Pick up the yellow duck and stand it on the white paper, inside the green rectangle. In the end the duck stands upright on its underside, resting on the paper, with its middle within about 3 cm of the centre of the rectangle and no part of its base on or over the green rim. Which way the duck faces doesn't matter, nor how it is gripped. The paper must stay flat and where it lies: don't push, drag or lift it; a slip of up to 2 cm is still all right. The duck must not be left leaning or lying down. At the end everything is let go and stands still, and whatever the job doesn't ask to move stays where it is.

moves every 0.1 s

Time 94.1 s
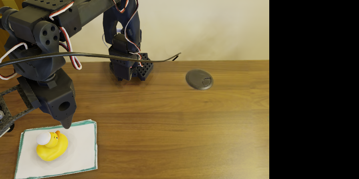C553 R469575285497599490563494422068

R502500500
hold
hold
hold
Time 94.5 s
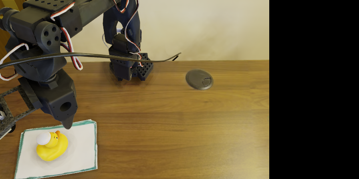C553 R470575285497599490563494423068

hold
hold
hold
hold
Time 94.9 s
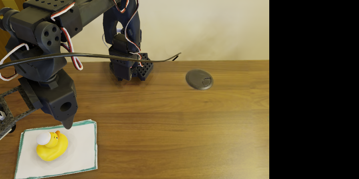C553 R470575285497599490563494423068

hold
hold
hold
hold
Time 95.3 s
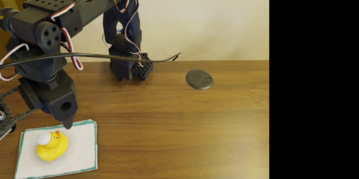C553 R470575285497599490563495423068

done
